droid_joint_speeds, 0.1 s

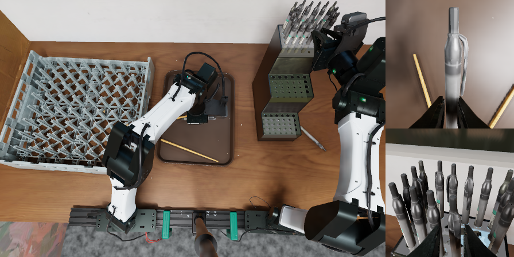R joints -15 85 80 -7 -31 -6, 465 -296 403, 95 26 -18, 27 -96 0, 18. L joints -33 118 98 -63 7 57, 350 4 113, 5 -15 -99, -100 -1 -4, 10. Camera 24 19 906, 34 1 -94, 2 -100 -1

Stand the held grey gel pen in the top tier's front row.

[0.10, -0.34, -0.28, -0.26, -0.19, 0.43, 0.76, -0.05, -0.13, 0.28, -0.31, 0.01, -0.88, 1.00]
